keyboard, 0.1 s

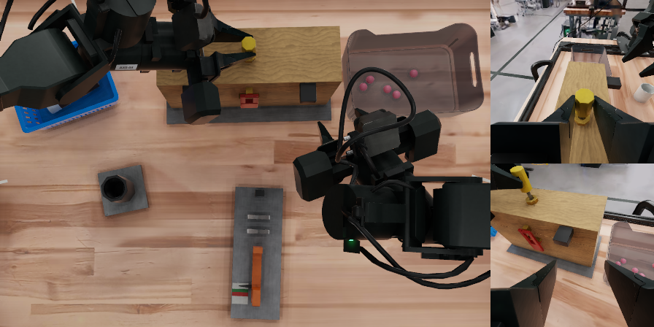R 126 699 128, -33 63 71, 93 9 35, 50. L -2 668 222, 89 44 14, 15 1 -99, 18. Camera 858, 0 99 11, 100 0 0

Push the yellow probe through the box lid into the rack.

R> x1 L> f1 x18
